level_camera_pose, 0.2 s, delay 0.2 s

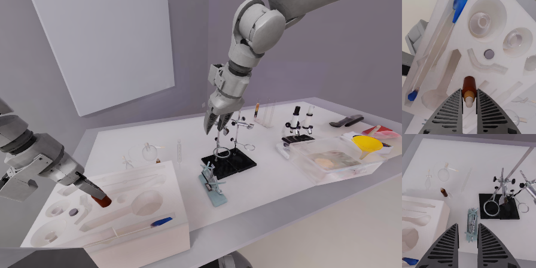R 44 274 515, -19 90 40, 89 -1 45, 44. L -328 415 355, 23 93 28, -80 1 60, 31. Base. Camera 636, 0 50 87, 100 0 0
R511568379481590540589499545044 L418604339523593528420501560031 B500500500

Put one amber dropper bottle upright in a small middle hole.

L419605340519596522420502560023
